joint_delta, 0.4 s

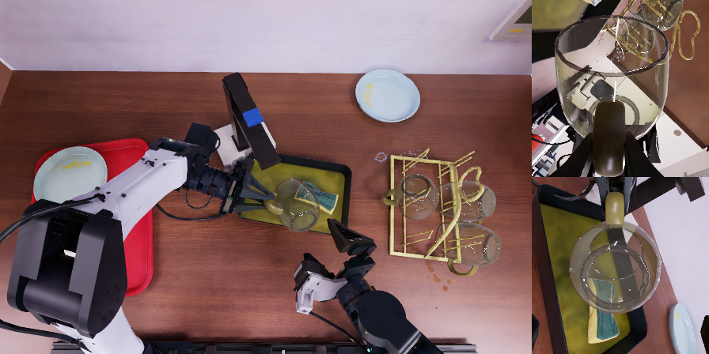R joints 39 31 13 -5 14 -52, 228 -103 161, 83 40 -39, 53 -34 78, 95. L joints -15 118 78 -50 76 -37, 317 0 138, -24 -94 -24, 54 -34 77, 17. Camera 149 -1 707, 36 1 -93, 2 -100 0

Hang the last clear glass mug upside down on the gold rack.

R448688489722435473501 L500500500500500500483
